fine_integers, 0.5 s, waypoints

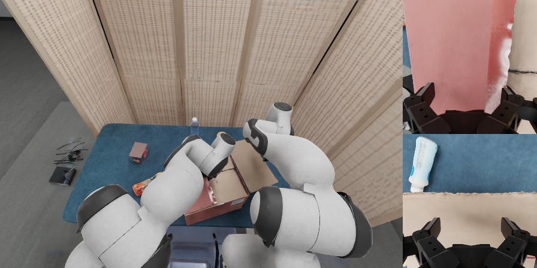R 466 -346 261, 0 0 -100, -94 -34 0, 85. L 323 -32 194, -12 34 -93, 33 -87 -36, 85. Camera -90 -44 1080, 63 1 -78, 4 -100 2
46563,-34590,26072,-25693,18002,-15,8496,32338,-3236,19367,-27356,-4937,908,8497

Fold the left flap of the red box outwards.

46560,-34603,26074,-25695,18000,-16,8494,32244,-2748,22679,-27036,-4661,934,8491
